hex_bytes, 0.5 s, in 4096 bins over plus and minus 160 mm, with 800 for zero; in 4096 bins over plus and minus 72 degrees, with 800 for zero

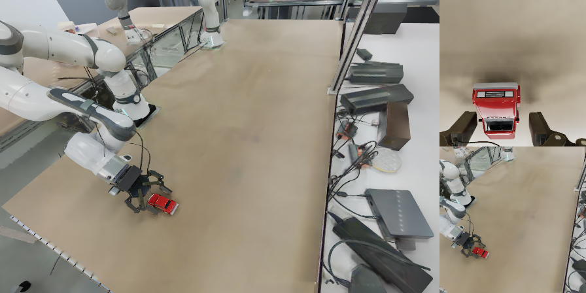R -280 626 284, 65 70 -30, 42 0 91, 65. Camera 647, -9 75 65, 99 11 0

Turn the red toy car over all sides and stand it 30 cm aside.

7127FC44B8007FC802000
